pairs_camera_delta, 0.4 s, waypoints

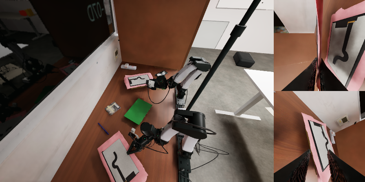R 99 -74 1024, -75 -17 64, 14 -99 -10, 41. L -46 373 652, -81 57 -14, 22 52 83, 5. Camera 835, 0 -69 -73

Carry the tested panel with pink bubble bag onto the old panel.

R: position x=-18 y=+10 z=+22 rotation rx=+24.2 ry=+15.4 rz=-8.3 grip=-1 | L: position x=+12 y=+17 z=+8 rotation rx=-0.6 ry=+1.5 rz=-2.9 grip=-5
